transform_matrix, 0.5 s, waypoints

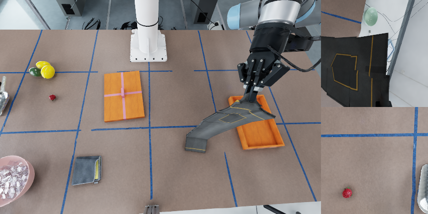R 438 -711 219, -5 12 -99, -2 -99 -12, 88. L 663 276 478, 77 -21 -61, 64 23 73, 12. Camera 848 4 825, -42 6 -91, 5 100 4
right matrix: 0.999 -0.020 -0.049 0.438 -0.014 -0.993 0.121 -0.711 -0.051 -0.120 -0.991 0.219; gripper: 0.088
left matrix: 0.013 0.642 0.766 0.663 0.951 0.230 -0.208 0.276 -0.310 0.731 -0.608 0.478; gripper: 0.012

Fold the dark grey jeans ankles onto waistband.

left matrix: 0.010 0.644 0.765 0.513 0.951 0.231 -0.206 0.274 -0.309 0.730 -0.610 0.398; gripper: 0.000
